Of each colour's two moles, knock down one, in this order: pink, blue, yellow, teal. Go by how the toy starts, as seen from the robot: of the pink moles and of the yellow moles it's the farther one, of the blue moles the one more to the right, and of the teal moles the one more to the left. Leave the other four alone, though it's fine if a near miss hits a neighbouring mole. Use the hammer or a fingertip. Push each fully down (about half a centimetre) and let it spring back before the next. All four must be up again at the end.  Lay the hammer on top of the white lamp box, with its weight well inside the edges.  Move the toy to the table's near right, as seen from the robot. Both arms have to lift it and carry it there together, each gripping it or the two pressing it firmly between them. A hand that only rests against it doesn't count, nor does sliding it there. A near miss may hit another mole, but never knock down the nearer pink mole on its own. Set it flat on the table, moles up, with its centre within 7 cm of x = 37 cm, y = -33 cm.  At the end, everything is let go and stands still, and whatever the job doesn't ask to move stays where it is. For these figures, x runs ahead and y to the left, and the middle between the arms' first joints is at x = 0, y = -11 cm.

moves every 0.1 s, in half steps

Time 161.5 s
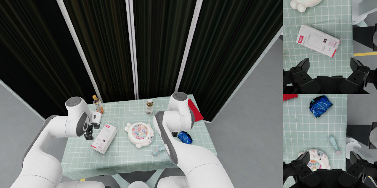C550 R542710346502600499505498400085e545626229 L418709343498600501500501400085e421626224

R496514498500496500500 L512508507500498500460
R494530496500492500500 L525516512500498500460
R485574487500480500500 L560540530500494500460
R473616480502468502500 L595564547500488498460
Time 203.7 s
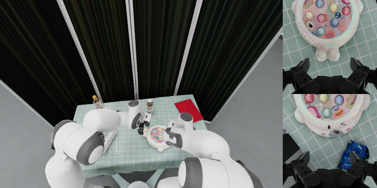C550 R560758348501600499546500589085e551618262 L499760371519598493473499404085e436628298

hold
hold
hold
hold
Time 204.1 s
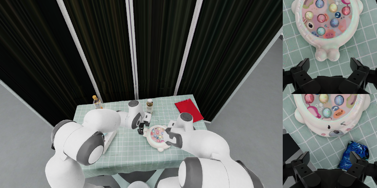C550 R560758348501600499546500589085e551618262 L499760371519598493473499404085e436628298

done
